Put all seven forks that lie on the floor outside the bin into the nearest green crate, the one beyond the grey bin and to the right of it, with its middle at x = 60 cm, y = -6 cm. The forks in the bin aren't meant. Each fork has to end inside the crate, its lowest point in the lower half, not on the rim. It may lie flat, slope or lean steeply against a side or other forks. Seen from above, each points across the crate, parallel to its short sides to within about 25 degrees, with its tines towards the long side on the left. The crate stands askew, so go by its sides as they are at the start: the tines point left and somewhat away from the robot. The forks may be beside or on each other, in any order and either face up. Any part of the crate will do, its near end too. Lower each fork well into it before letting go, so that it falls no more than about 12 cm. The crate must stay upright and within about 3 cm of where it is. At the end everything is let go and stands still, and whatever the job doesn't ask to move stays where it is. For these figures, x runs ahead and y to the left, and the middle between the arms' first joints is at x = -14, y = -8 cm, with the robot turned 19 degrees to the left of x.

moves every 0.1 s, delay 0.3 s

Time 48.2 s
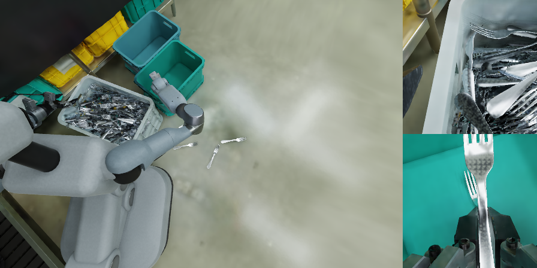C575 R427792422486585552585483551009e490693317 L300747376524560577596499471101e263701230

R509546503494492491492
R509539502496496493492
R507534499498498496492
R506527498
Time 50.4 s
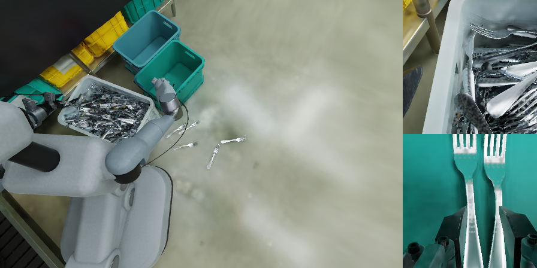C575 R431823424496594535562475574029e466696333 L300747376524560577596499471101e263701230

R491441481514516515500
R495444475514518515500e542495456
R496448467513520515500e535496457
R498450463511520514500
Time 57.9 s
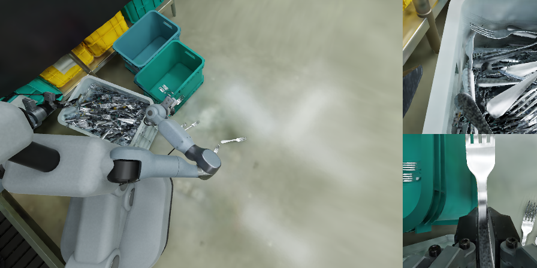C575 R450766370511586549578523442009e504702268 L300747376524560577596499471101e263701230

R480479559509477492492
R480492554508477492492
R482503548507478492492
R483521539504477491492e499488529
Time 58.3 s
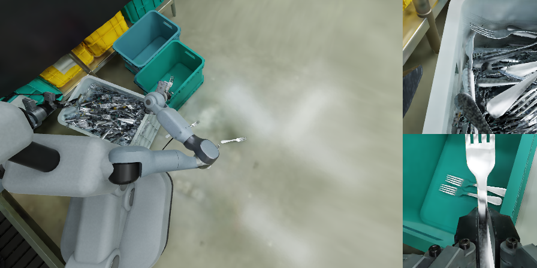C575 R443756389502580560592522468009e503703278 L300747376524560577596499471101e263701230

R484531535503476490492e499484531
R490545527501476488492
R490555522499475488492
R491562514495476488492
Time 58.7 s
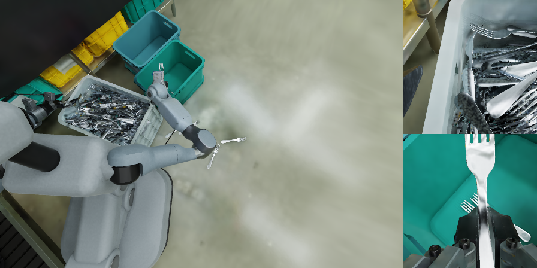C575 R432759411486574566599510510009e500702291 L300747376524560577596499471101e263701230

R496563512493478487492e483488542
R498562509491480486492e477487547
R501561507490481485492
R501560505490484486492
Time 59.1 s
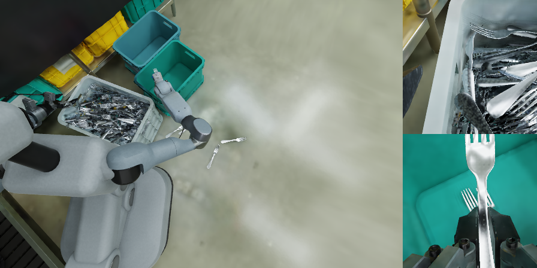C575 R426778417476578558591497542009e496700302 L300747376524560577596499471101e263701230

R502560504490486486492
R503553503492490489492
R504546504495494492492
R506538504497497494492
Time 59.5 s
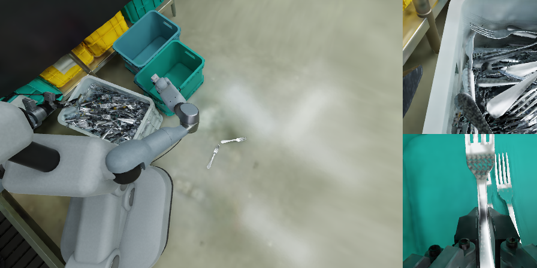C575 R423804418477589539573489567009e484697320 L300747376524560577596499471101e263701230

R504533502498499496492
R503526501
R503520500
R503514500
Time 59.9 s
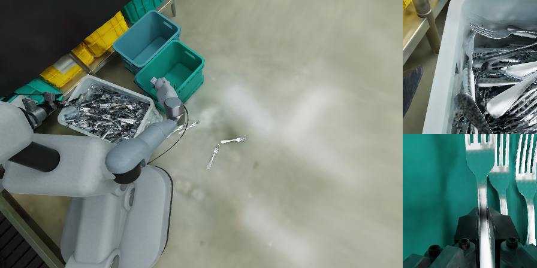C575 R423825419485595528563487576009e465702330 L300747376524560577596499471101e263701230

R501510499
R500505500500499499522
R499502500500499500522e496497504
R498500501500500500517
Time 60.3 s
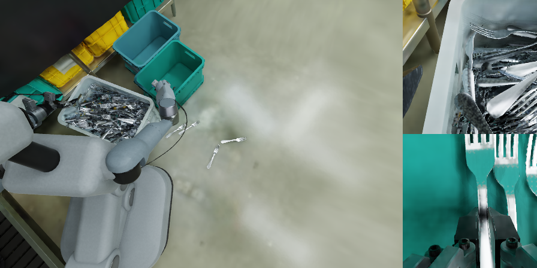C575 R424833419486595528564487576009e458705331 L300747376524560577596499471101e263701230

R501498503501500499505
R498498503
R497498501
hold
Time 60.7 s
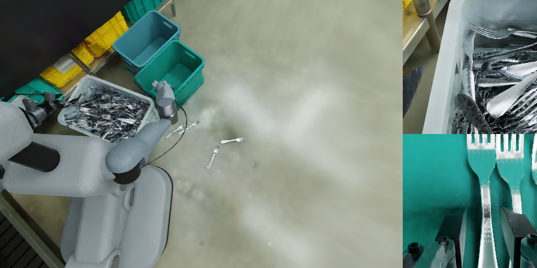C575 R424834419486595527563487576029e457705331 L300747376524560577596499471101e263701230

hold
hold
hold
hold
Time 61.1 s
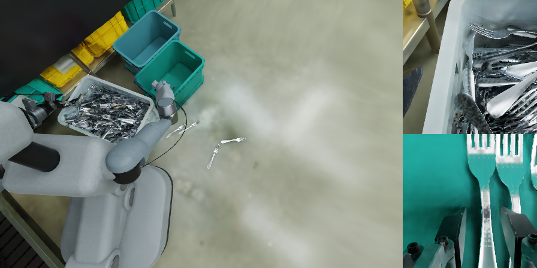C575 R423834419486595528563487576030e457705331 L300747376524560577596499471101e263701230

hold
R500495501
R500490501
R499478502
R498469501
R497456501502500504500
R497448500504501507500
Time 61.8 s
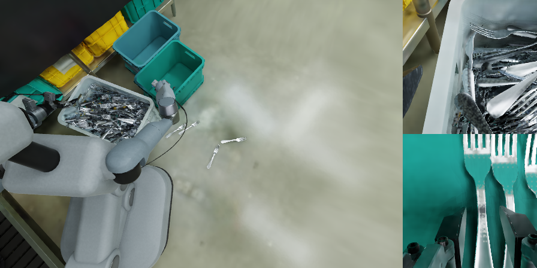C575 R424831419487595528563486576030e461703331 L300747376524560577596499471101e263701230

R501442497507505510500
R499438494508508512500
R501439485507511512500e550481464
R502442479507513512500e545482461
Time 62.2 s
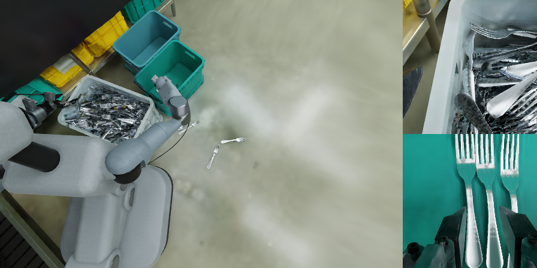C575 R426813419482593532567487573030e476695327 L300747376524560577596499471101e263701230

R504446471505515510500
R504448467504518509500
R502453459503520509500
R502457454501522508500
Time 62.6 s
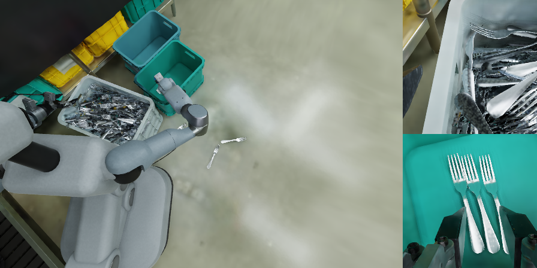C575 R431789414477586546582492557030e496688312 L300747376524560577596499471101e263701230

R502466449499524507500e519486467
R501471448498524507500e514486473
R503484445495524506500
R504492446494525505500
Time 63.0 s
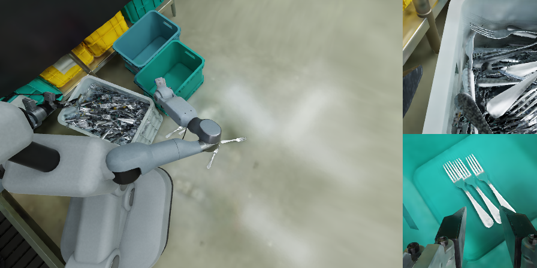C575 R436771399485582555597500525030e508685295 L300747376524560577596499471101e263701230

R504506448493525505500
R504515450492525505500
R506529453490525504500
R504537457490525505500
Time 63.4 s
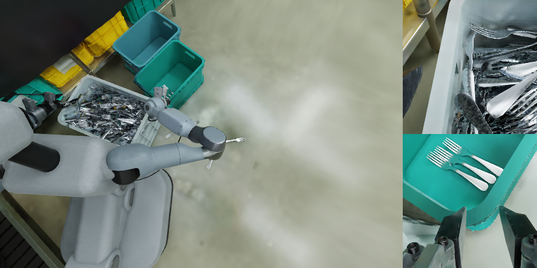C575 R440765378500585553599508486030e511682287 L300747376524560577596499471101e263701230

R505547462491524504500e489528496
R507554466491523502500e486531497
R505559471491521502500
R505560476491518502500
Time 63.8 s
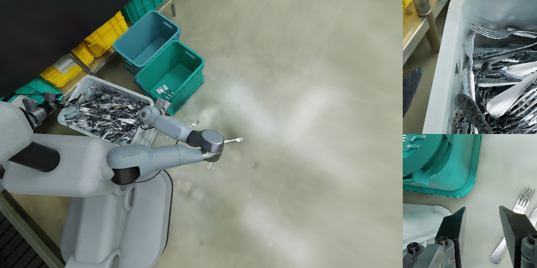C575 R442774361511591541588511453030e510687285 L300747376524560577596499471101e263701230

R505560480493515501500
R506559484494513500500
R504553487495510499500
R504547492497507499500
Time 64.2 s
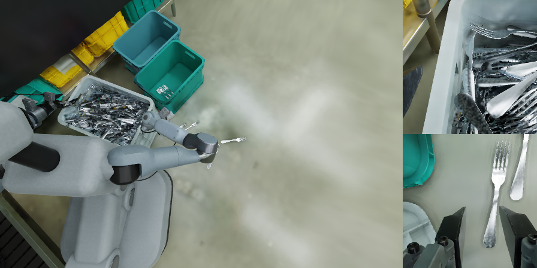C575 R444799349518595524567506426030e503700285 L300747376524560577596499471101e263701230

R502539495498504499500
R504533495498502499500
R502525497
R502520497e492511495
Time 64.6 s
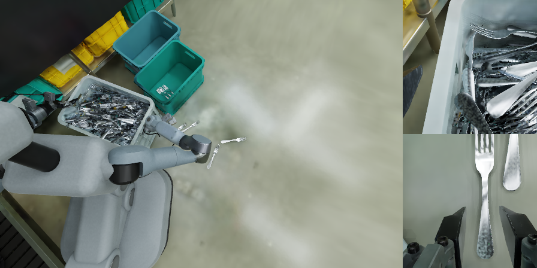C575 R445818346521596517558502419030e497709285 L300747376524560577596499471101e263701230

R500515498e493510495
R500512498
R501507499
R500503499
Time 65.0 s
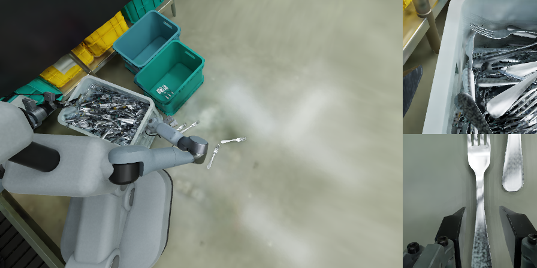C575 R445827345521596516557501418030e493713285 L300747376524560577596499471101e263701230

hold
hold
R500506501500501500500
R500511503
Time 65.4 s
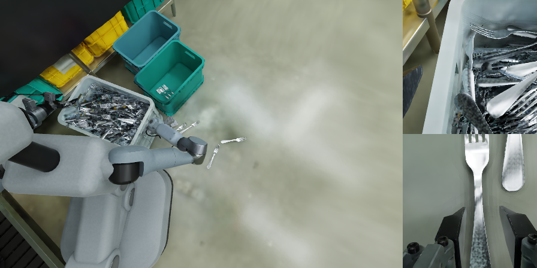C575 R446830345521596516557501418030e492714284 L300747376524560577596499471101e263701230

R500509501
R500508499
R500509499
R500509499
R501509499
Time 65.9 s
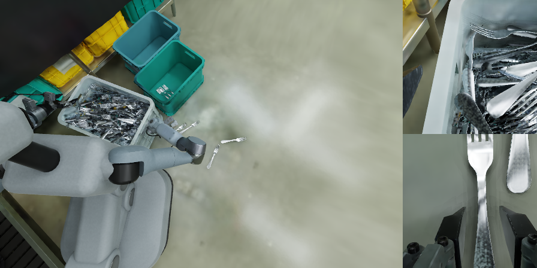C575 R445832346521596516556501417030e491716285 L300747376524560577596499471101e263701230

R500509499
R500509498
R499506498
R500504498500500500470
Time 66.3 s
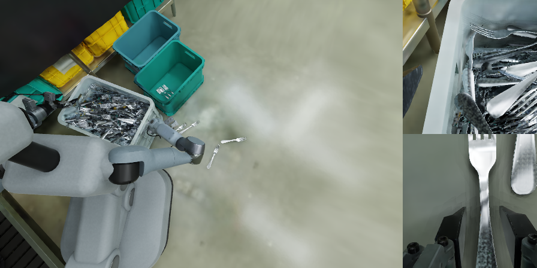C575 R446835346521596516556501417030e489717285 L300747376524560577596499471101e263701230

R500502498500500500470
R500502498500500500482
R500501498500500500491
R500501498500500500491
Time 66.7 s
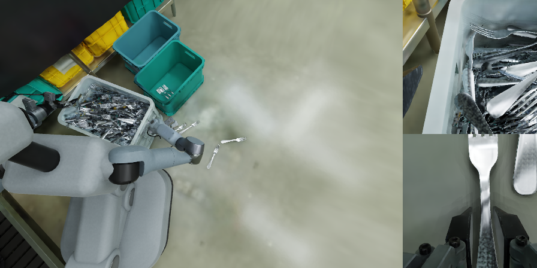C575 R445837346521596516556501417014e489717285 L300747376524560577596499471101e263701230

R500501498500500500491
R500501498
R500501498
R500501498
R500501498
R500496499
R500491499
R500478500
R499468502
R498455506
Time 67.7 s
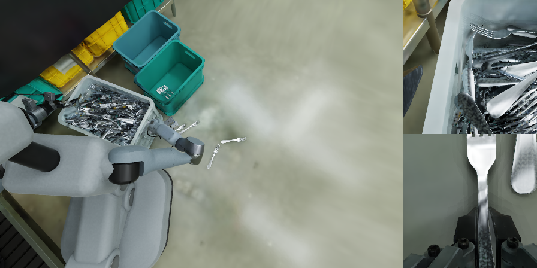C575 R446836345521596516556501417010e489717285 L300747376524560577596499471101e263701230

R498446507502498501491
R500440514504495500491
R501437517504494499491e518478498
R502437522505492499491e516478499
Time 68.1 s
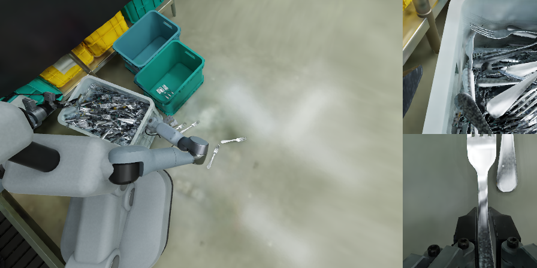C575 R446823345522596515556500417010e495712284 L300747376524560577596499471101e263701230

R502438525507491499491
R503439528507489498491
R501440531507488498491
R500442536508486498491
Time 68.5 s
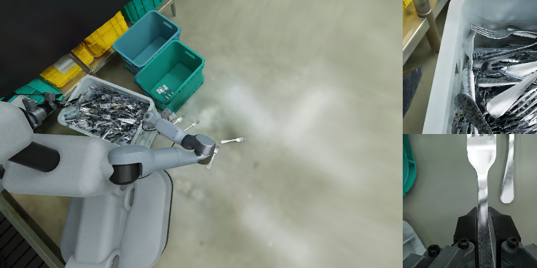C575 R448799350522595522564503423010e502703284 L300747376524560577596499471101e263701230

R498445539508485497491
R494450544509483497491
R490454548509481497491
R487461551508480496491
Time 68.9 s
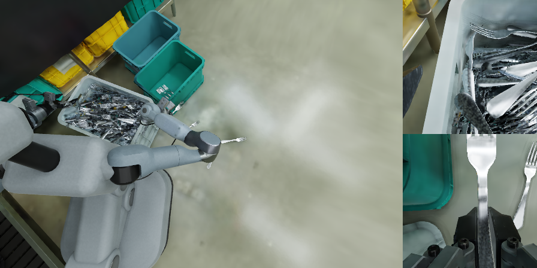C575 R449777363520592534578506437010e506694286 L300747376524560577596499471101e263701230

R484466555508479496491
R481476557507477497491
R480484557507475496491
R481498551505476496491
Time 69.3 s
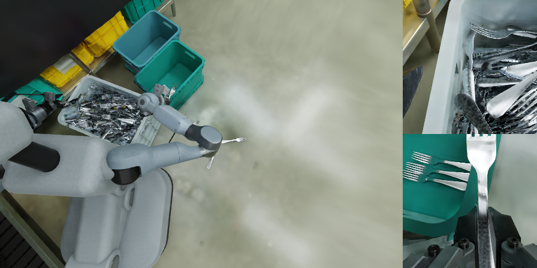C575 R444760381512587549593507463010e507689291 L300747376524560577596499471101e263701230

R482509544503477497491
R485524535501477496491
R487533530500477495491e492490524
R489547521497476495491e490489527
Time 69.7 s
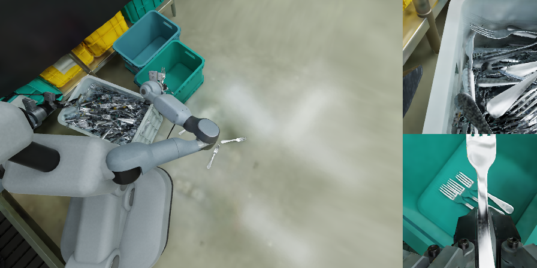C575 R434755401498582557600505496010e504689298 L300747376524560577596499471101e263701230

R493554518496476493491
R497561511493478493491
R496562506492479493491
R500561504491482491491e468495539
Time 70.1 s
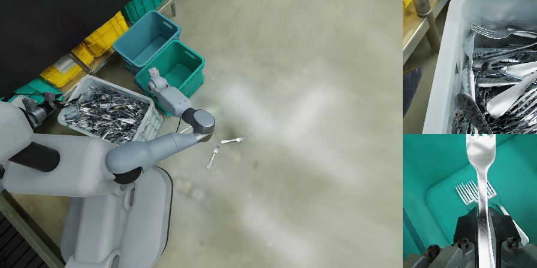C575 R425771413480583552593499538010e499687309 L300747376524560577596499471101e263701230

R500561502490484491491e461497541
R501557502492486491491
R504557500493489492491
R503552499494493494491
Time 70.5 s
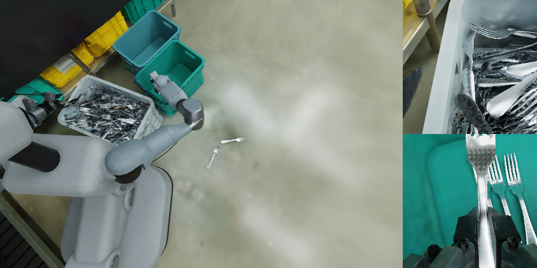C575 R421794413474590536578498562010e490687321 L300747376524560577596499471101e263701230

R504547499496496495491
R505538501498498496491
R505532501499499497491
R504524501
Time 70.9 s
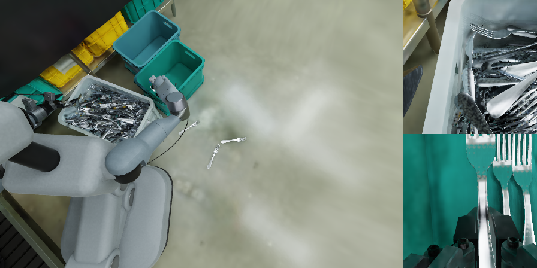C575 R419816413477595522565499576010e472692332 L300747376524560577596499471101e263701230

R504519500
R503513500
R501509500
R501505500499500500521
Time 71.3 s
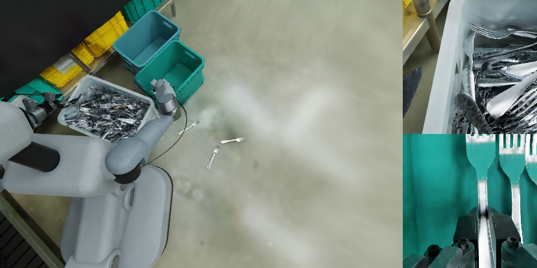C575 R419830413480596519563498577010e460699334 L300747376524560577596499471101e263701230

R501502501499500500521
R501500502500500499516
hold
hold
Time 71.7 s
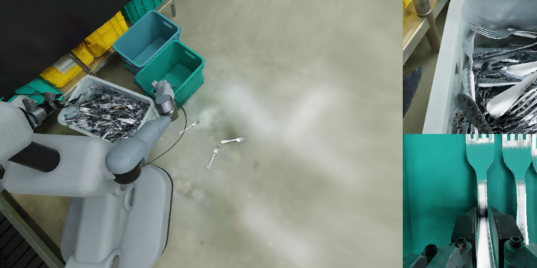C575 R419834412480596518563498577019e457702334 L300747376524560577596499471101e263701230

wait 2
R499494500
R500489501
R501477503
R501468503501500501500
